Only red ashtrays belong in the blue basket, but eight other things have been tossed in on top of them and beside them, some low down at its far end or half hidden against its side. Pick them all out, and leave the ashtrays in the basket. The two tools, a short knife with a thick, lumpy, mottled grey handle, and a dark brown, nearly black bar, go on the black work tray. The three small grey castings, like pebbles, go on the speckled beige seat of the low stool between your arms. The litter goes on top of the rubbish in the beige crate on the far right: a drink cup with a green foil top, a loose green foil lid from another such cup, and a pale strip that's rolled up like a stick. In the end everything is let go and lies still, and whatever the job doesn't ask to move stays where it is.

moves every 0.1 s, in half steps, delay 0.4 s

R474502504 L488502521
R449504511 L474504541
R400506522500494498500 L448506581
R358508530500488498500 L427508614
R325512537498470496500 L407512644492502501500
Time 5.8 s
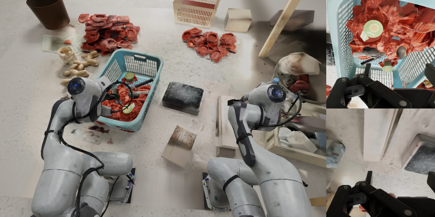C558 R604696379504589545400502506089e578648232 L424695391504588547400501508088e425648242

R309516543493454495500 L397516665488502501500
R307518545491438493468 L404526676476500496500
R308514549487428491468 L419532683465498491500
R316510552485422489468 L437540679452498483500
R322506553485420489484 L446546672444496479500
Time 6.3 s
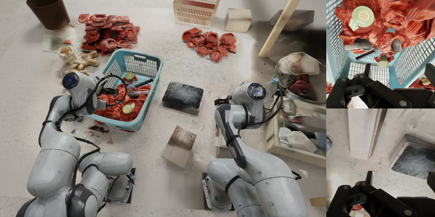C558 R584698382503589545400506496089e582646234 L414697404506587548400503507088e424638255

R330506553485418487500 L453544661440496478500
R334504552485418487500 L457544653442496480500
R338502550485418487500 L465534632450498483500
R340502548485418487500 L471526611461500488500
R344502545483418488500 L479510574475502492500
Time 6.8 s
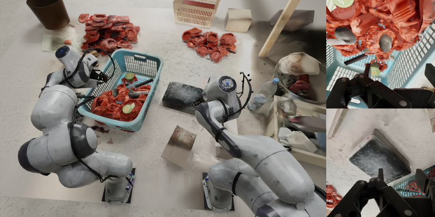C558 R551701388492592538413512452056e592635249 L399705430514595526401515500088e421623298

R345504543483418488500 L486496544487504495500
R343508543483418488500 L492482519
R341512543483418488500 L498474504
R333520542483418486500 L500474500
R327526543483418486500 L502478498
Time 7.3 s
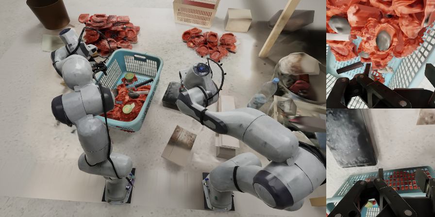C558 R522702394485595526451516414056e590624274 L394714449523597499403523491088e426631339

R318536546483418486500 L502484498
R310546547483420488500 L502492500
R306558549485430487500 L504498500
R306568551487438489500
R322582549491458491500
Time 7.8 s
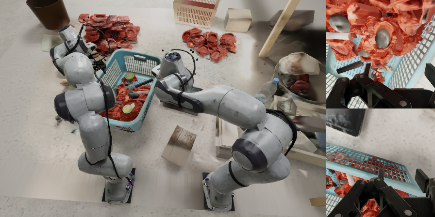C558 R495706400486598511503511401056e576623300 L393712451524597498403524492088e426633343

R340590550493474493500
R383584541497486494500
R419572532498492496500
R458540522
R479510516
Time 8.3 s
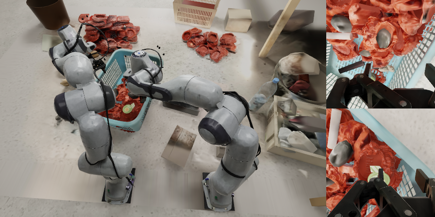C558 R461719405490599498541503409056e555634324 L393711451525597498403525492088e426633343

R491488511
R497482506
R498484504
R500490502
R500492500
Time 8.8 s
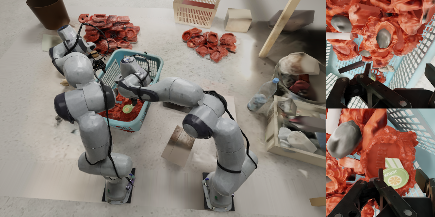C558 R448732409491599496545500410056e543646335 L393711451525597498403525492088e426633343

hold
hold
hold
R500504504
R500504502
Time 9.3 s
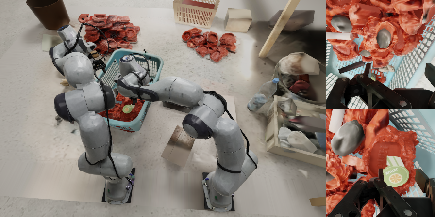C558 R448730410492600497545501411056e543646335 L394711451525597498403525492088e426633343

hold
hold
hold
hold
hold
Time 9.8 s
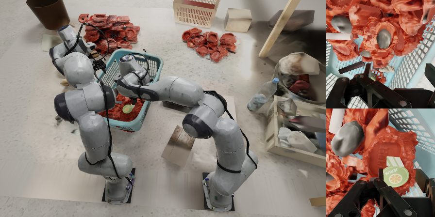C558 R448730410492600496545500411056e543646335 L394712451525597498403525492088e426633343

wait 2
R500518500
R502538498
R500554498502500498500
R500566496
R498562496
R497554494
R499544494
R499536494
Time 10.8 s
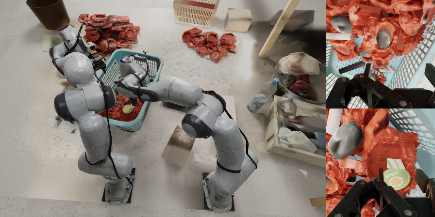C558 R448734410493600496545499411056e542648336 L394712451525597498403525492088e426633343

R501524494
R502514496
R502510496
R501510494
R501510494
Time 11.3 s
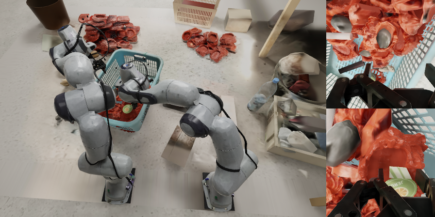C558 R447743410493600496545499411056e541650338 L394712451525597498403524492088e426633343

R504510496
R503510494
R507510493
R509508491500500498460
R511506493498500498460
R511506493498500498460
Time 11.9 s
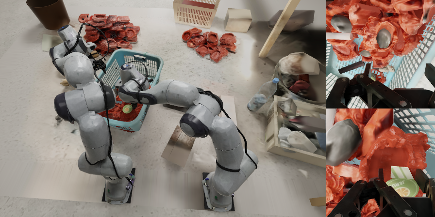C558 R447744410492600497545500411056e541650337 L394712451525597498403524492088e426633343

R513508491496500496460
R513510491496500496472
R513508491496500496472
R511496491496500496472
R511484491
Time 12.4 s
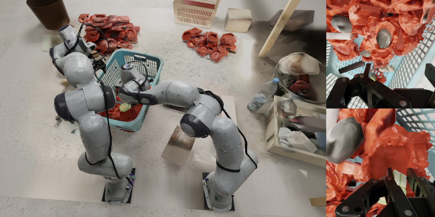C558 R446743410491600498545503411029e541649337 L394712451525597498403524492088e426633343

R511456491
R511426493
R516394494
R516368500
R518368502
R520380504
R515414505
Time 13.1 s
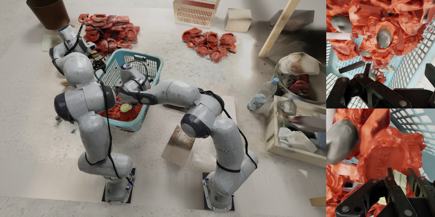C558 R448741409493600497545500411029e542648336 L394712451525597498403525492088e426633343

R507444505
R499466506
R494474505
R494476505
R494476505
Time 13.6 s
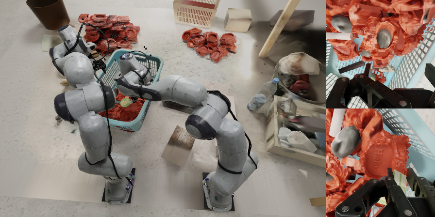C558 R452724408494600498545501411029e545643332 L394712451525597498403525492088e426633343

R492480505
R492488501
R492496499
R494502497
R494506499
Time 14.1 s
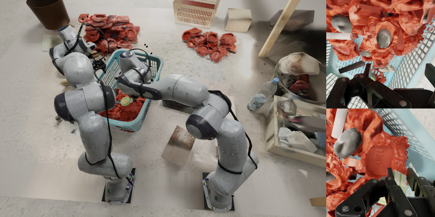C558 R452722409494600498544501410028e546643332 L394712451525597498403525492088e426633343

R496506500
R498506502
hold
hold
hold
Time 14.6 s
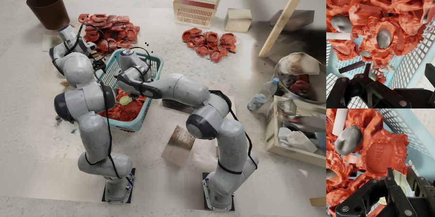C558 R452720409493600496545500411028e546643333 L394712451525597498403525492088e426633343

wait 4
R524490500
R548482499
R598470497
R644462492
R685462482
R711466476502506498490
